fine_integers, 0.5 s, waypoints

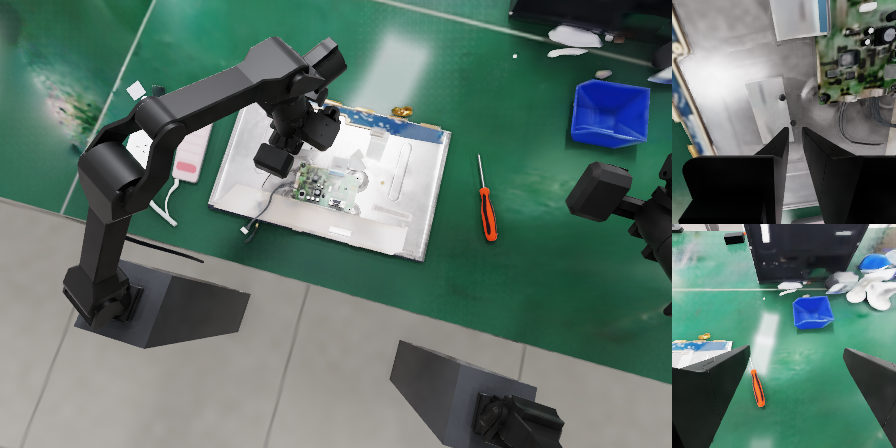R 354 -356 286, 75 -1 -66, -2 -100 -1, 85. L 377 130 37, -2 1 -100, -99 13 2, 12. Camera 89 -39 781, 21 6 -98, 28 -96 0
35381,-35635,28562,28611,-295,12941,8546,37749,13049,3730,20655,-23591,-354,1216

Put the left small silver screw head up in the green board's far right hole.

35381,-35635,28563,28607,-300,12955,8546,37789,13068,2676,20633,-23608,-366,1282
